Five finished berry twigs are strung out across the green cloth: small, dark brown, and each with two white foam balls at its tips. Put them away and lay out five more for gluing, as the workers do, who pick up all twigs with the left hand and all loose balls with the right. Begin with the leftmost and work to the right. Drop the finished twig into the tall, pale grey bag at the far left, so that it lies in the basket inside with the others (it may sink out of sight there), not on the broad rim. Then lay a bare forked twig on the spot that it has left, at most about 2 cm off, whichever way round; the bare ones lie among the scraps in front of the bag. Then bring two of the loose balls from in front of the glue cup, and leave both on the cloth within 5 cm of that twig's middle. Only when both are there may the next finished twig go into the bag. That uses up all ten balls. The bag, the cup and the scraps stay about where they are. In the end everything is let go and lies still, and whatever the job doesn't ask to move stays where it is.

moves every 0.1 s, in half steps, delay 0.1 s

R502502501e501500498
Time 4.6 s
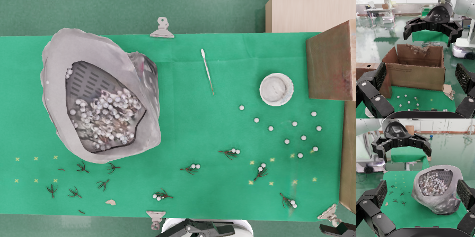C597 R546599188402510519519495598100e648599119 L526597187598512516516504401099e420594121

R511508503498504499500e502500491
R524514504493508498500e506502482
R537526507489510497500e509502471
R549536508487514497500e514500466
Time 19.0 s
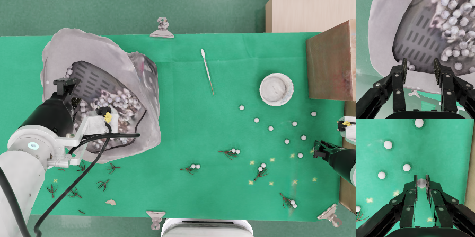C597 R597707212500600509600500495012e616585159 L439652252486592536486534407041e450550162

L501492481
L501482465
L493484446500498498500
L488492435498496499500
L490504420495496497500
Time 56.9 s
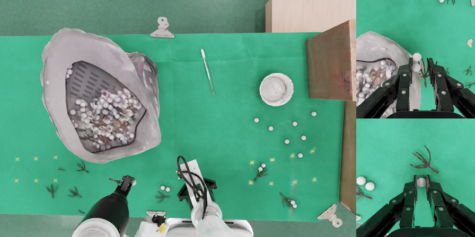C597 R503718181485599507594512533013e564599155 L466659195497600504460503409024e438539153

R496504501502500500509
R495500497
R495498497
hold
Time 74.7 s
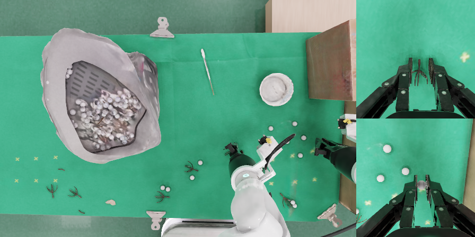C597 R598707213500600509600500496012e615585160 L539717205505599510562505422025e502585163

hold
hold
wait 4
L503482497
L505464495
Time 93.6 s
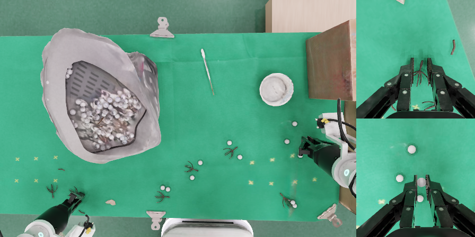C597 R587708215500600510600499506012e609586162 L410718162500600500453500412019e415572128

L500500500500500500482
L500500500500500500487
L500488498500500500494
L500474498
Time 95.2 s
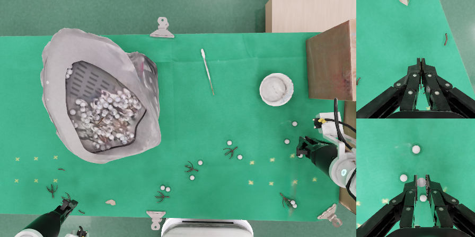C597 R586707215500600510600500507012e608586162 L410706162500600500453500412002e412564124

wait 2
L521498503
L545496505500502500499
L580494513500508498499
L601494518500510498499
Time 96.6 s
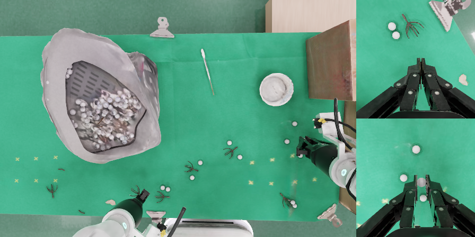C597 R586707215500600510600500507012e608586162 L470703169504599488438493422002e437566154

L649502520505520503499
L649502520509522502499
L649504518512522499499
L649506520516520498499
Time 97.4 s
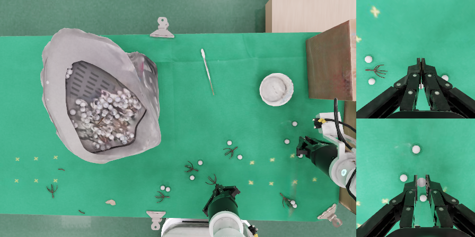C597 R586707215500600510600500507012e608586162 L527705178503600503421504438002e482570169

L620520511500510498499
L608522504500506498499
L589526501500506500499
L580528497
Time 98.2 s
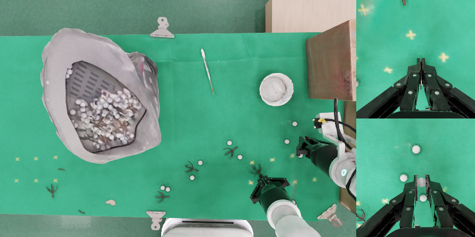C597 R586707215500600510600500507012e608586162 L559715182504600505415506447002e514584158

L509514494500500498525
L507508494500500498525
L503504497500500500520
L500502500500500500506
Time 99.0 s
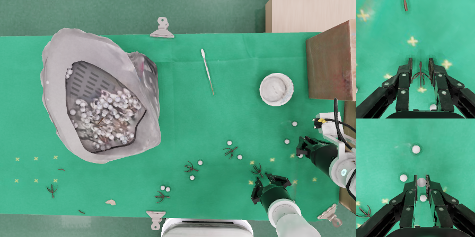C597 R586707215500600510600500507012e608586162 L560718182504600505416506447025e516586157

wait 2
L505484497
L507470494
L518456481501500496507
L527450468500500494507
L548456453501504489513
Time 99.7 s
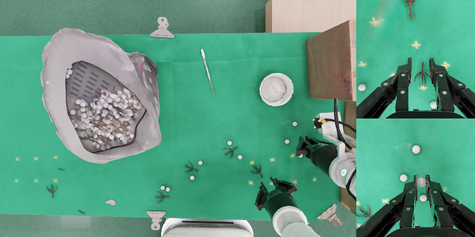C597 R586707215500600510600500507012e608586162 L563711178506600504416508446029e514581159

L560464444503502487510
L568480434503502487508
L566492436503504487500e508516492
L553500450502504491500e509528487
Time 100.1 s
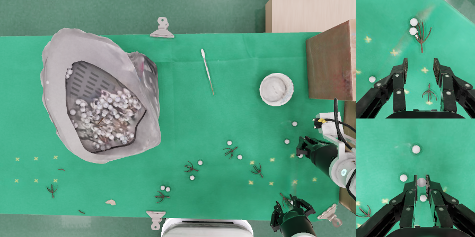C597 R586707215500600510600500507012e608586162 L576705167515599506417516446040e514577161

L536504462500502494500
L515504484
L506502492
hold
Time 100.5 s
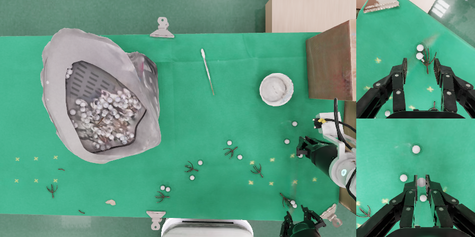C597 R586707215500600510600500507012e608586162 L582706160519598506417520447041e515581159

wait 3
L502522501
L506544500
L506548499
L506542499
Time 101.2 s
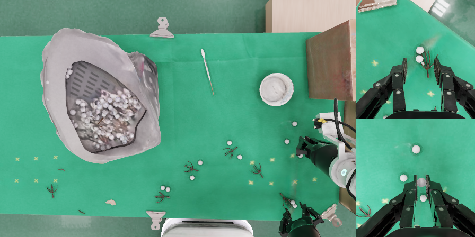C597 R586707215500600510600500507012e608586162 L583711160519598506417519447041e516584157

L502530501
L502522500e499532486
L502510500500498500465e497526488
L498506499498498500465
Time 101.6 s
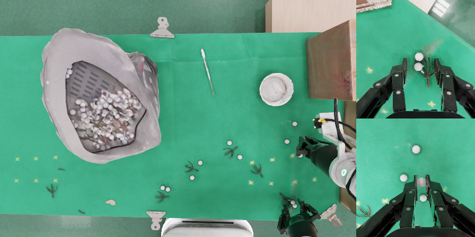C597 R586707215500600510600500507012e608586162 L584717160519598506417520447036e517589154

L497500503500498500475
L497496503500498500483
L496496501500500502483
L497498503500500502483
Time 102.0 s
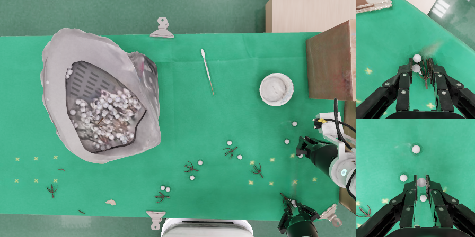C597 R586707215500600510600500507012e608586162 L584717160519598506418519447024e517591154

hold
hold
hold
L494484501
L491468504
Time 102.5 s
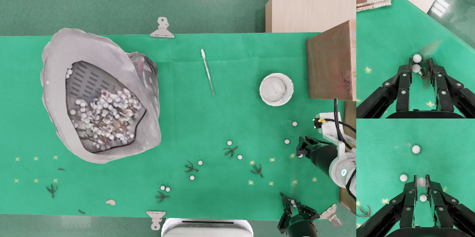C597 R586707215500600510600500507012e608586162 L583716160519598506418519447024e516590155

L467448516
L444438524500502502490
R488492484 L413430538501504506490
R476484469498500500490 L397426542502504508490e418448545
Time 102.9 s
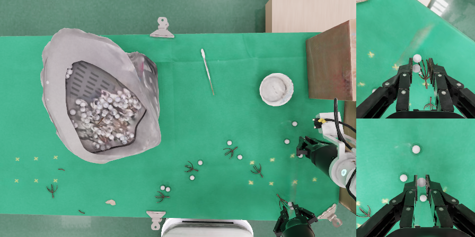C597 R585707214500600510600500506012e608586162 L576705163518598506416518448024e509582161

R460480446494498500490 L386426549500504510490e417448537
R452482432493500498490 L383430550497506513490
R436504415492496500490 L380434548495504514490
R430524408492496500490 L382436546495504512490
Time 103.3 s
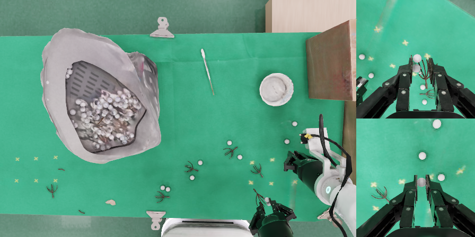C597 R575704202499600506600500506012e609585162 L554691172511599505413511453024e494571168

R446546425491498498490 L380438547495506512490
R460556448494496500490 L378440549497504511490
R482552476 L378442549498504509490
R491542488 L378444547500504508490
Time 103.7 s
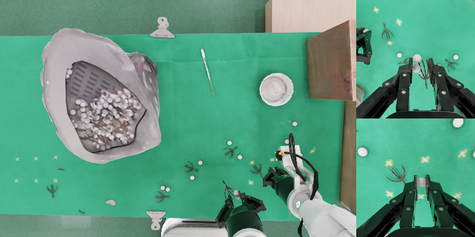C597 R565713189500600501600500507012e605591161 L530679181503600501409503458024e479561170

R498528499 L376446549501504506490
R498520500 L378446547503504505490
R500514500500498500514 L376448548505502505490e418444475
R500508500500498500511 L378450547507504504490e422442468
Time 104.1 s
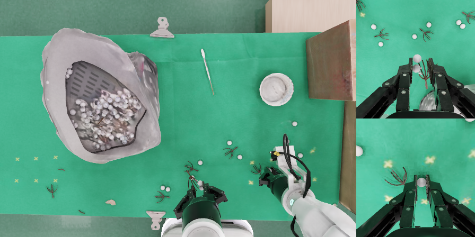C597 R565718188499600500600500507013e603594160 L505668191498600503407499463024e463552167

R500504502500500500509 L389456544507502502490
L404464536507500502490
L430476526
L447482519504500501490
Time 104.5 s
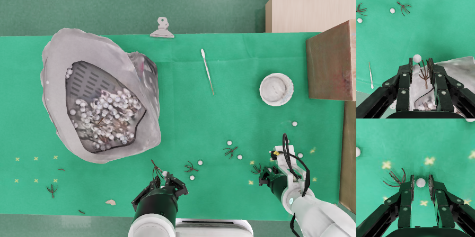C597 R565719188500600500600500507022e603595160 L485660199496600507406499465024e450545162

L473490509e489482490
L488496503e499484496
hold
hold
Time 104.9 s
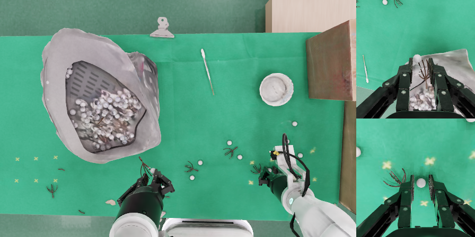C597 R565719188500600500600500507022e603595160 L480659201496600509406499465024e447542160

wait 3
R501482504
R504464507
R521446536506496500500
R542438562510492500500
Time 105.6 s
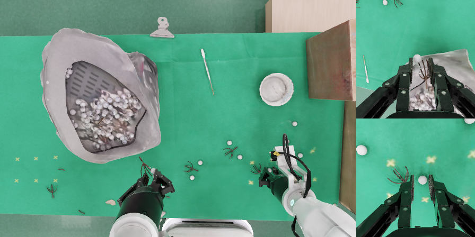C597 R564715189499600501600501509022e604592161 L480659200496600509406499465024e447542160

R559454588512488499507
R562472600514488499507
R551492580510496500505
R534502555506498500500
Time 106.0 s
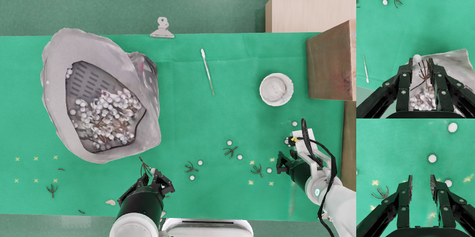C597 R575707206499600509598499518028e608587162 L480659200496600509406499465024e447542160

R516504525
R502502508
hold
hold
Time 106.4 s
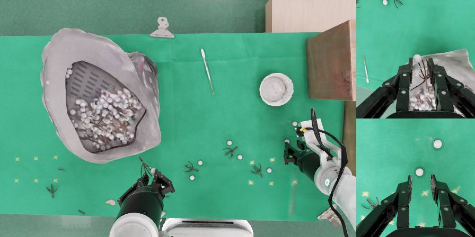C597 R578708211499599511598499519029e608587162 L480659200496600509406499465024e447542160

hold
hold
R498522500
R499542502
R500550500
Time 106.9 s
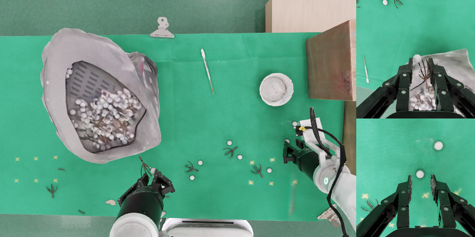C597 R578710211499599511598499519029e607588162 L480659200496600509406499465024e447542160

R500544500
R500532500
R500522500
R500512500500500500478
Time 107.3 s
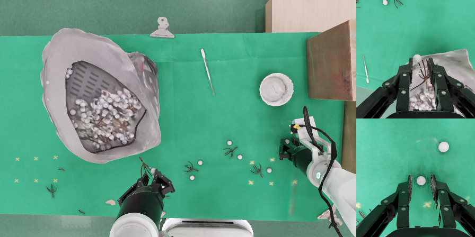C597 R578718211499599511598499519029e604592161 L480659200496600509406499465024e447542160

R500506500500500500478
R500498500500500500485
R500494500500500500495
R502494500500500500495
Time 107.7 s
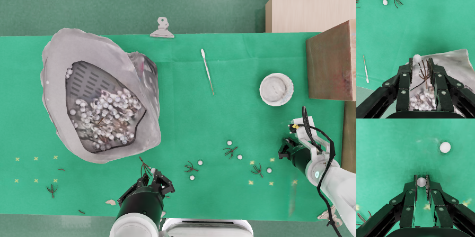C597 R577719211499599511598499519012e603593161 L480659200496600509406499465024e447542160

R505496503500502500495
R507498502
R504498501
hold
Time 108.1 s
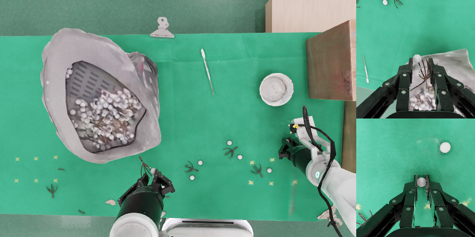C597 R577719211498599511598500518012e603593161 L480659200496600509406499465024e447542160

hold
R504500501
R504500501
hold
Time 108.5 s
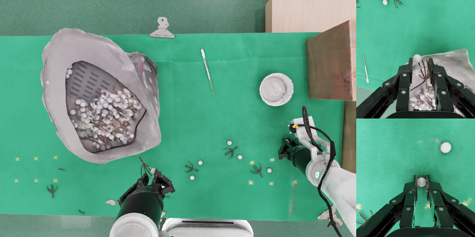C597 R577718211498599511598500518012e604593161 L480659200496600509406499465024e447542160

hold
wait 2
R497482495
R491466488
R476456471498508500490
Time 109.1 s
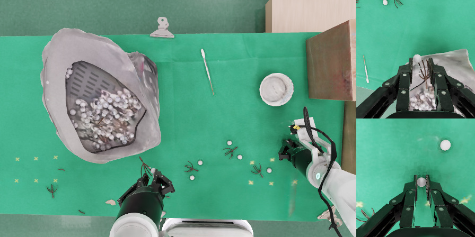C597 R577716210498599510598500517012e605592161 L480659200496600509406499465024e447542160

R466454453496516499490
R454464439494520500490
R451476436494522500490
R445492427492524500490
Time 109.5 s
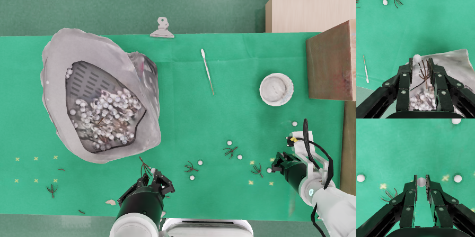C597 R569708201499600507600501503012e606588162 L480659200496600509406499465024e447542160

R435500423492524502490
R435520421492524502490
R438538425492522500490
R455546445496514499490
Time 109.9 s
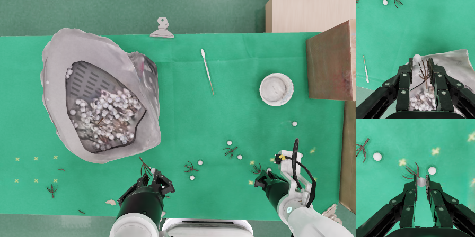C597 R558710186499600502598501482012e602591162 L480659200496600509406499465024e447542160

R471546466498506500490
R488534486
R492526494
R494516500500498500514
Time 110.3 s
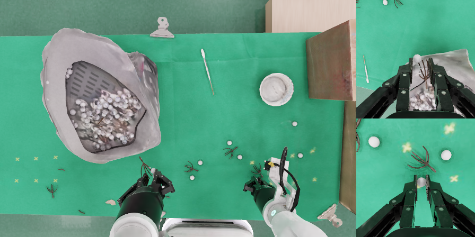C597 R554717181500600500597500477012e598597160 L480659200496600509406499465024e447542160

R495510497500498500511e491520490
R493504498500498500509e496516491
R497502495
R495500497
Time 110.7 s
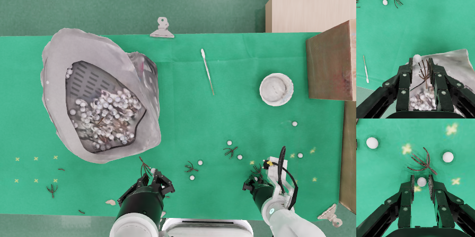C597 R554719181500600500597500477022e597599158 L480659200496600509406499465024e447542160

R496500499
R496500499
R496500499
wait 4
R503484503 L484500516502500501490
R507468504 L467498533505502503490
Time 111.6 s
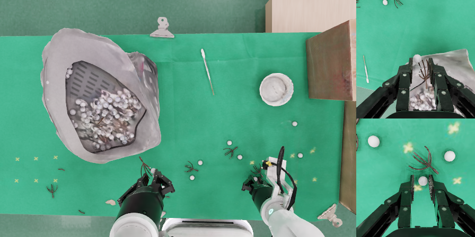C597 R553719180500600500598500478022e597599159 L480659201496599509406499466024e447542159

R536454522500492500500 L438498559510502506490
R565448535502482500500 L420498576514504507490
R586458549504478499505 L403502590521506509490
R588470548502474500505 L394506597523506511490
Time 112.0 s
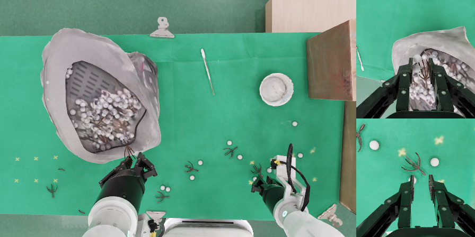C597 R560710185499600501599501489023e603594160 L468658213493598518405498470024e444544158

R586484547502476500506 L402510586521506509490
R580488548504478499500 L412514578516504508490
R579494544502480500500 L435516555512502505490
R579498544502482500500 L454514540507500504490
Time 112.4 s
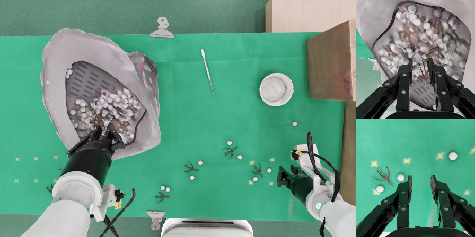C597 R576707193500600502599500510029e613589159 L451660230488594531403496475024e438547155

R566502535502490500500 L478510518502500501519
R550504527502496500500 L489506507500498500519
R524502515 L498504500500500500516
R510500508 L500502500500500500505
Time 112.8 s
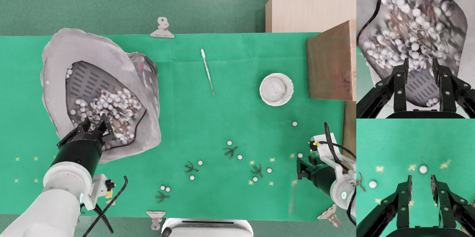C597 R588708199500600503598499519029e617587158 L446661234487594533403495475039e438549155

hold
hold
hold
hold
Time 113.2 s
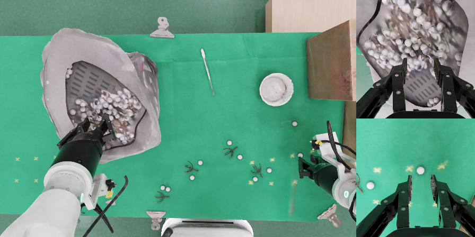C597 R588708200500600503598499518029e617588158 L446662234487594533403495475041e437549155

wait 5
R500522500 L499488480
R500544500 L496476460
R499552496 L484468426494502500500
R495546495 L473468400487502499500
R495534497 L458478374480502495500
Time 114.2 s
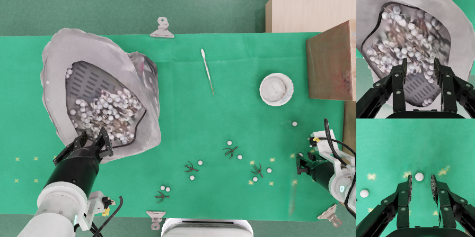C597 R589715201500600504598500517029e615591157 L445657223488595530403495475041e432546149

R497524497 L450486364475502490500
R498514499500498500477 L435494364476500487500
R498508499500498500477 L435498370480500486500
R498502499500498500485 L421504375485500489500
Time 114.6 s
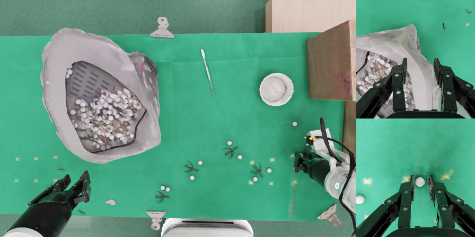C597 R589719201500600504598500518017e614593157 L435655197494599515402498479041e420544136

R498496499500500500495 L413508382489502490500
R498496499500500500495 L402514388495502495500
R501498498500500498495 L398518396
L392530405502500501500
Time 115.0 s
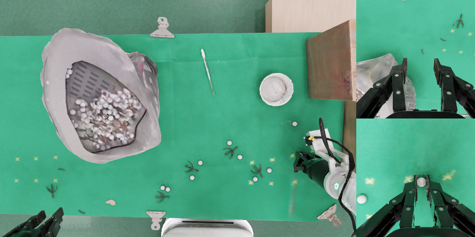C597 R588718201499600504598500518012e614593157 L417657174499600509402501482041e410549116

L387540411503500505500
L394564421500500508500
L405584435500500510500
L434600459497500505500
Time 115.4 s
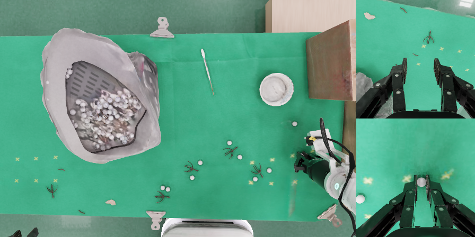C597 R589718200500600504598499518012e614593157 L395667158495599510401497484041e406556100

L457608476494500500500
L479608505494502500500
L488608519494502500500
L498602532496504499500
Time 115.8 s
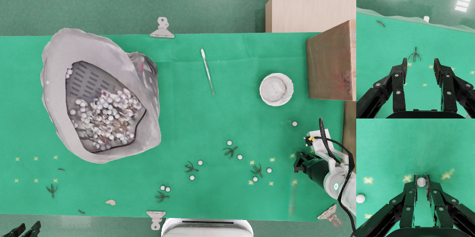C597 R588718200500600504598499518012e614593157 L387688154495600506401496484041e407557105

L501596539496502499500
L504574532
L508554531
L504526517
